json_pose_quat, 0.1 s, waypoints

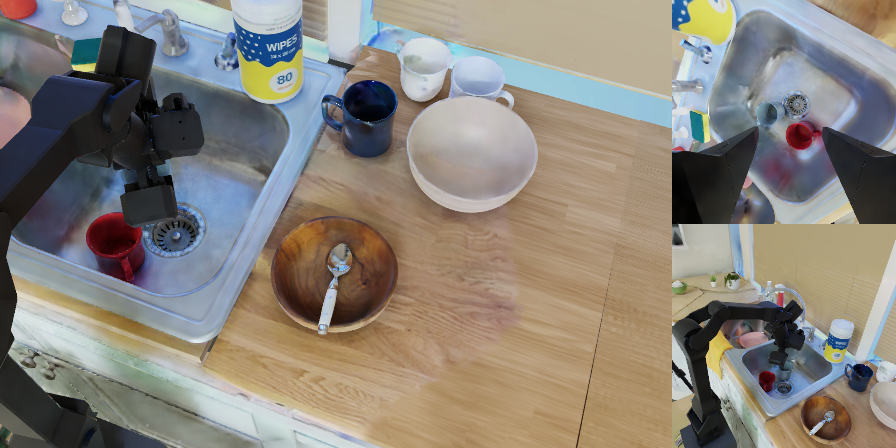R 375 74 160, 38 13 -92, -76 -52 -39, 58. Camera -33 -339 898, 47 18 -86, 36 -93 0
{"arm": {"position": [0.375, 0.074, 0.160], "rotation": [0.151, -0.860, 0.467, -0.139], "gripper": 0.058}}

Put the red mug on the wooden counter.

{"arm": {"position": [0.382, 0.113, 0.076], "rotation": [0.117, -0.703, 0.701, 0.001], "gripper": 0.047}}
